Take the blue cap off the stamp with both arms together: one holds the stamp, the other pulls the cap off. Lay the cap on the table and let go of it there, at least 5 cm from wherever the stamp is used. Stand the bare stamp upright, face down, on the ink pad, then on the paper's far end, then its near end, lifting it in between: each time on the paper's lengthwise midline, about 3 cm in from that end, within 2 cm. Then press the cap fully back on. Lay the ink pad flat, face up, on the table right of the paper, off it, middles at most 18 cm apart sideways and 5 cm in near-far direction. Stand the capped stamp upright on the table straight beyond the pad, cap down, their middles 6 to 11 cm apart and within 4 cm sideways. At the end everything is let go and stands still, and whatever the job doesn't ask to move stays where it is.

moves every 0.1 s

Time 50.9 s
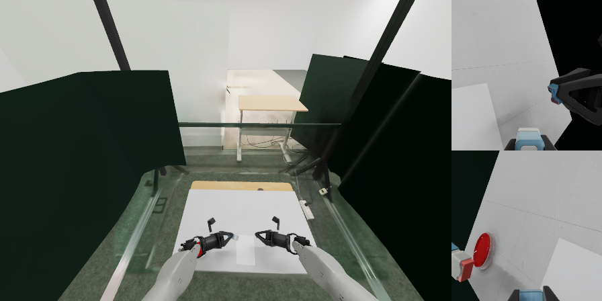C538 R538712344416536540549581532013e611648226 L507707340586528542542414472014e434653219 E500538

R481489498492507517490 L493496505491493485490
R481490497492507517490 L493496505491493485490
R482489499492508517490 L493495506492493485490
R482488499492508518490 L493495506492493485490
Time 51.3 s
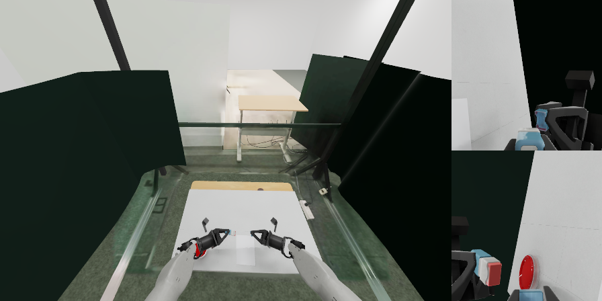C538 R531707344414520546531593518013e602651223 L503705344586515549525404486014e439654218 E500538

R482489498492507518490 L494496505492494485490
R482489498492507517490 L494495506492494485490e507500500
R482489499492507516490 L495496505493494487490e503499501
R481490500492507515490 L495497504494495490490
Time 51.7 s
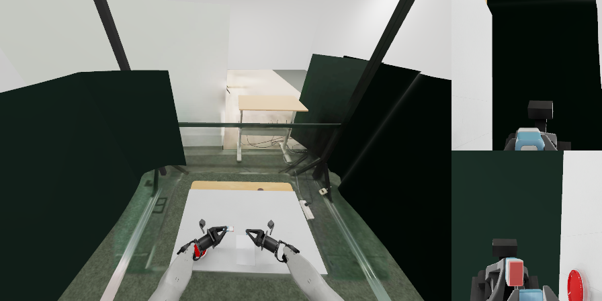C538 R525703344416506553510599505013e593654219 L500702347582503557505400497014e442655218 E500538

R480493500495505511490 L496499502496498494490
R482495501497503507490 L498499501498499496490
R487496502498502504490 L501501498
R492496503 Le489497502
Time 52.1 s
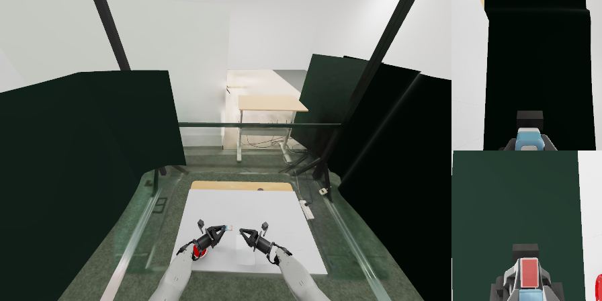C538 R517702344417501556501600500013e585655218 L499702347581500558501400500014e443655218 E500538

R494497504 Le486496503
R495498504 L497501500
R495498503 L493499503
R494496504e502498505
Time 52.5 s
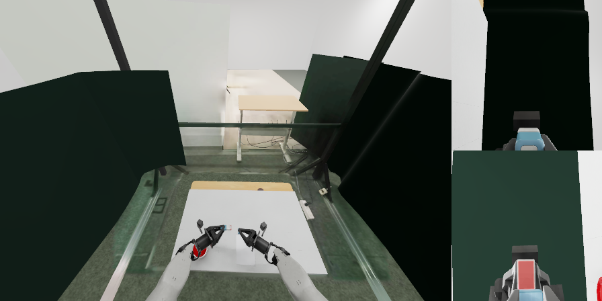C538 R515703345418501557501600499013e584656218 L498702348581501558501400499014e440654219 E500538

R494496504e503498505 L504500497e489496502
R497497502 L502499499e488496503
R503498503 L497499501
R504499502 L495497504
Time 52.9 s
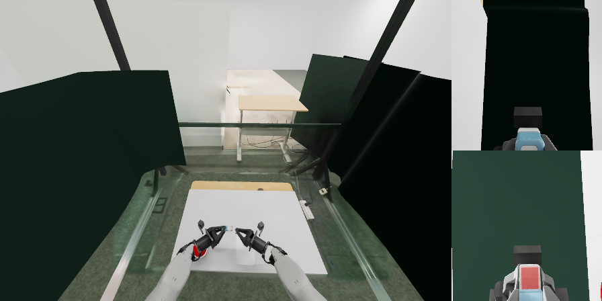C538 R512702345417501556501600499013e584656219 L498702347582500558501400500014e438654220 E500538

R504498502 L502499500
R503497502 L503500497
R503497502 L502500499
R503498502
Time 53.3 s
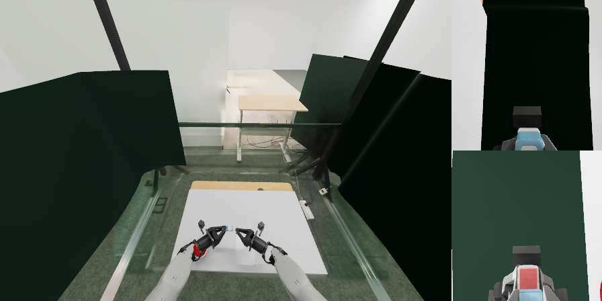C538 R512703345417501556501600499013e584656219 L499703347582500558501400500014e438654220 E500538

R502498501
R501498501
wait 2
R498499502
R496498504
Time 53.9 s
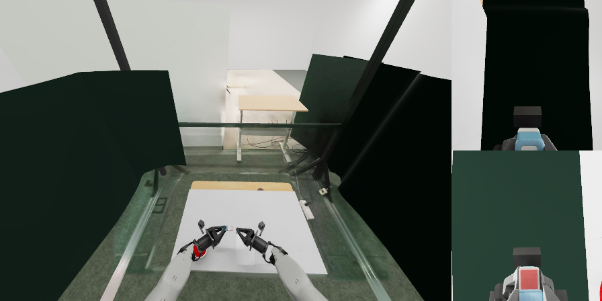C538 R513702346418501557501600499013e584656220 L499703347582500558501400500014e438654220 E500538

R495498505
R494498505
R493498505
R493499504
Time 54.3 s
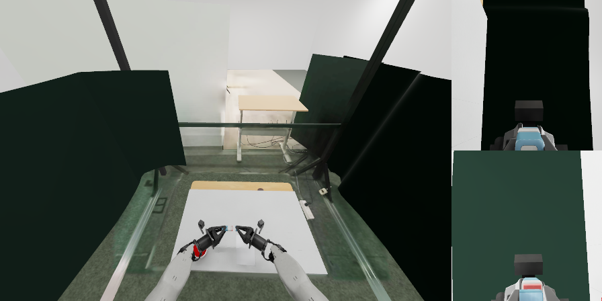C538 R512702348418501557501600500013e583656222 L499703347582500558501400500014e437654220 E500538

R492499503
R491499502
R492499501
R492500500
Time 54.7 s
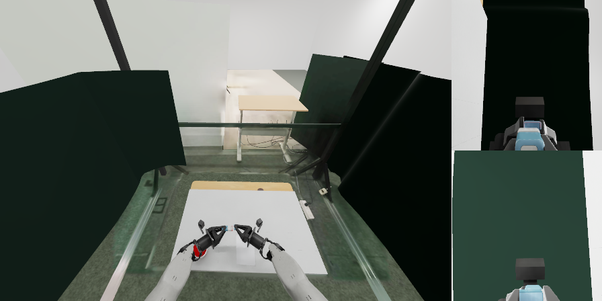C538 R511702349418500557500600500013e582656223 L499703347582500558501400500014e437654220 E500538

R491500499
R491500498
R489499497 L501498499
R487499497 L501498499
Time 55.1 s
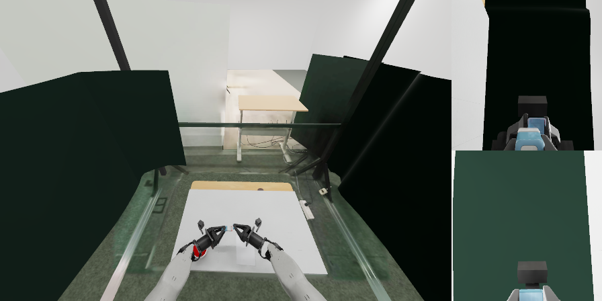C538 R509701350419500558500600500013e581656223 L499703347581501558501400500014e437654220 E500538

R490501497
R489501496 L500498500
R487501496 L501498500
R488501496 L502498500
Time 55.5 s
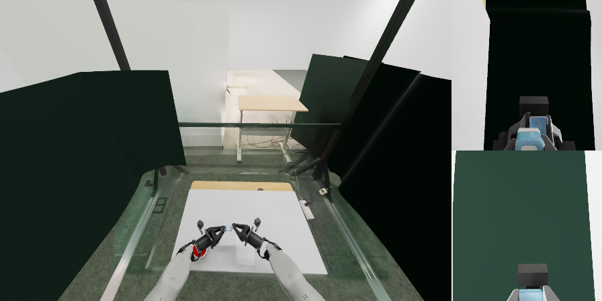C538 R508701350419500559500600500013e580656223 L498703347581501558501400500014e437654220 E500538

R486501495 L502498499
R484501494 L503498499
R484501494 L503498499
R500500500500500500490 L503498498
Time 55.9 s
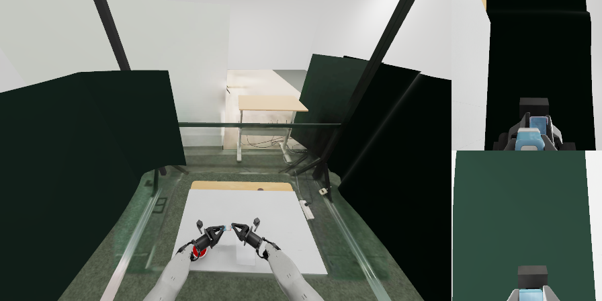C538 R507701351419500559500600500013e579656224 L497703348581501559502400500014e437654220 E500538

R500500500 L504498498
R498500499 L505498498
R496500498 L503498499
R495500498 L502499499
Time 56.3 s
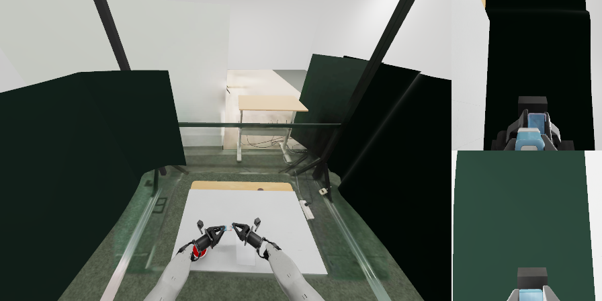C538 R508701351420500560500600500013e579656224 L498703348581501559501400500014e437654220 E500538

R495500498
R499500496500498500490
R502500495500497500490
R505501495499496499490
R504502494499497499490
R503502492 L497498502
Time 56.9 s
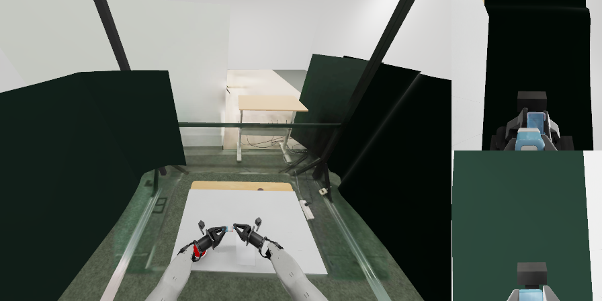C538 R510702350418500557500600500013e581656224 L500703347582501558501400500014e437654220 E500538

R502502492 L495498502
R500503492 L495499502
R499504493 L496499502
R499503495 L497499502
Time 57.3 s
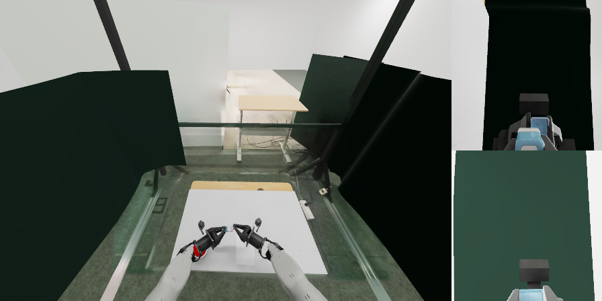C538 R509701349418499557500600501013e581656223 L499703347582501558501400500014e437654220 E500538

R500502496 L498499501
R501503496 L499499501
R500503496 L499499501
R500502497
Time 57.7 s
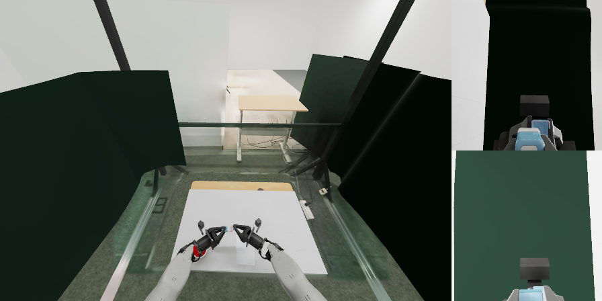C538 R509701349418499557500600501013e581656223 L499704347582501558501400500014e437654220 E500538

R500502498 L500498501
L501498500
L501498500
L501498500
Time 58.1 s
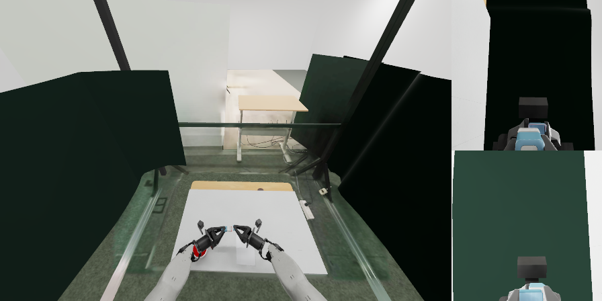C538 R510702348418500557500600500013e582656223 L498704347582501558501400500014e437654220 E500538

L501498500
L501498500
L501498500
L501498500
L501498500
L500498500
hold
L501498500
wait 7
R503499500
R506498500
R508498500
R508496502
R509495505 L498503500
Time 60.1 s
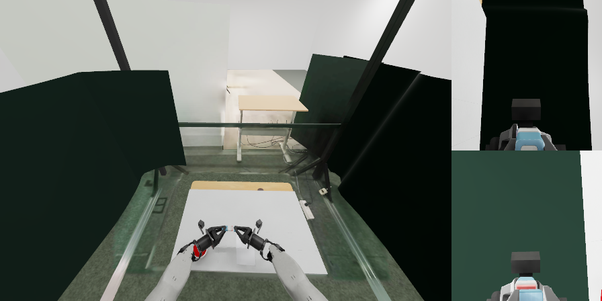C538 R510703347417501555501600499013e583656223 L499702347582500558500400500014e437654220 E500538

R509494506 L498502500
R508494507 L497502499
R507493507 L498503499
R507492507 L498502499
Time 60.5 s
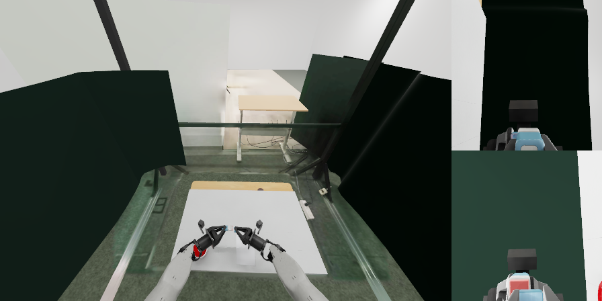C538 R511704347416502555501600499013e583656223 L499702347582500558500400500014e437654220 E500538

R507492507 L498501499
R506491507
R506491507
R505494505
R504495504
R502497503
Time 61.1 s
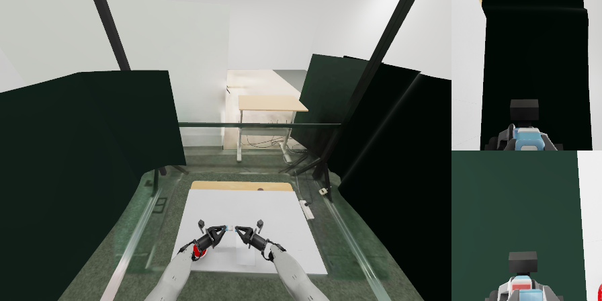C538 R512703348417502556501600499013e583655223 L499702347582500558500400500014e437654220 E500538

R501497501
R500498501
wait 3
R499498501
R499497501
R498497501
R498496501
R498496501
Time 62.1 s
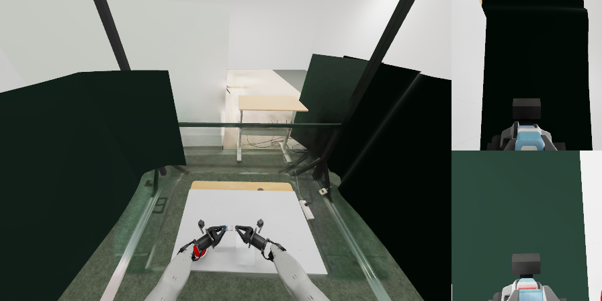C538 R512702348417501556501600499013e583655223 L499702347582500558500400500014e437654220 E500538

R498496501
R498498500
R498498500
R498499500
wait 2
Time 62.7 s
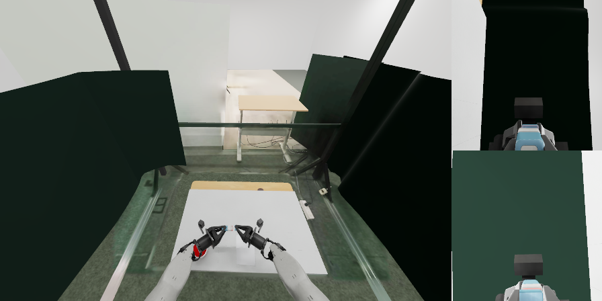C538 R511702348417501556501600499013e583656223 L499702347582500558500400500014e437654220 E500538

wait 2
R498499500
R497500499
R495499499
R494499500
R493500500
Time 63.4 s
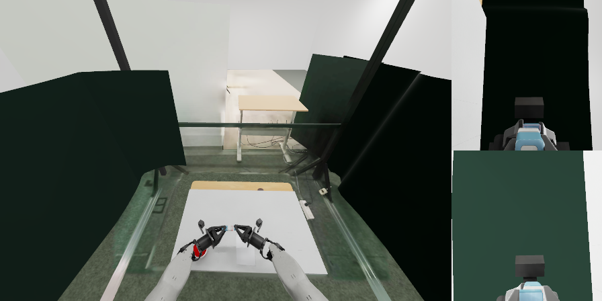C538 R510701349417501556500600499013e582656223 L499702347582500558500400500014e437654220 E500538

R492499500
R491499499
R490499498
R492498499
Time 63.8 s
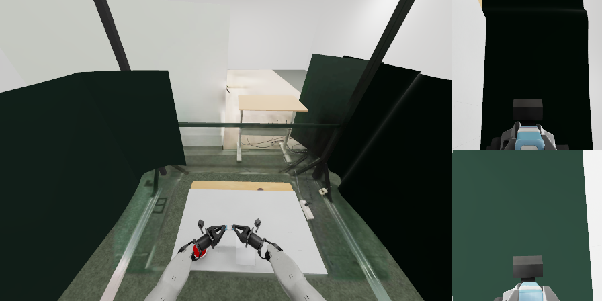C538 R508702349418501557500600499013e581656223 L499702348581500558501400499014e437654220 E500538

R492498499
R490499499
R490499498
R490498498 L502499499
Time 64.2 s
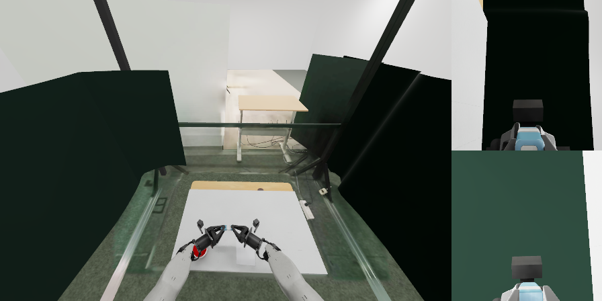C538 R506702349418501557501600499013e579656223 L498702348581500559501400499014e437654220 E500538

R490498498 L502499499
R489498498 L502499499
R487498498 L502500499
R500500500500500500490 L503499499
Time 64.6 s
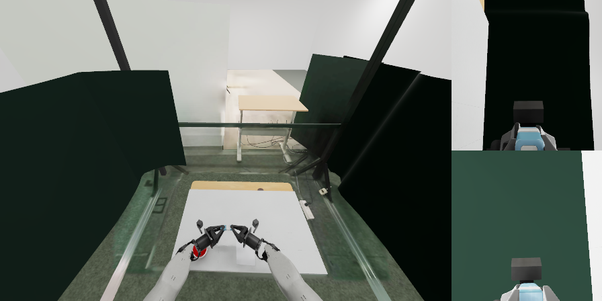C538 R506703349418501558501600499013e579656223 L497703348581501559501400500014e437654220 E500538

R500500500 L504498499
L504498499
R498499500 L503498499
R498498500 L503498499
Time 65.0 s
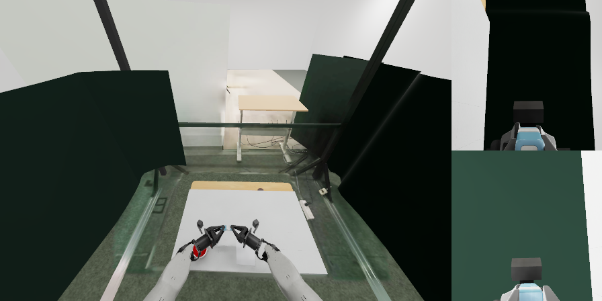C538 R506703349418501558500600499013e579656223 L498703348581501559501400500014e437654220 E500538

R497498500 L502497499
R497498500500500500514 L502498499
R497498500500500500508 L502498499
R497498499500499500505 L502498499
R498498499 L494498504
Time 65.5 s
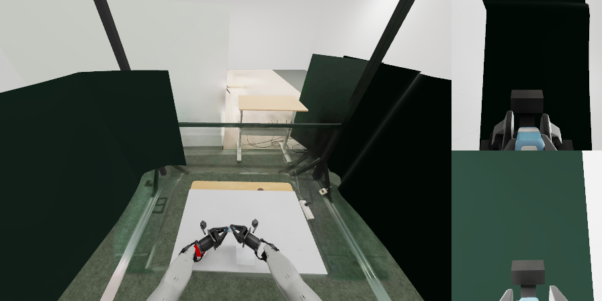C538 R505703349418501558500600499021e578656223 L502703346583500556500400500014e438654220 E500538

L489499505
L490500504
L495500502
R501500499500500499515
